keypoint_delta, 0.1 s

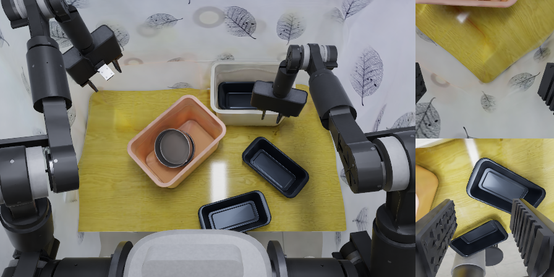R 186 876 387, 0 100 -9, 96 -2 -28, 41. L -301 739 451, 0 100 0, -70 -1 -71, 80. Camera 1182, -1 94 34, 100 2 0

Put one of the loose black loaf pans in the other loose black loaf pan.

R493554472506497465502499503 L500500500500500500500500499
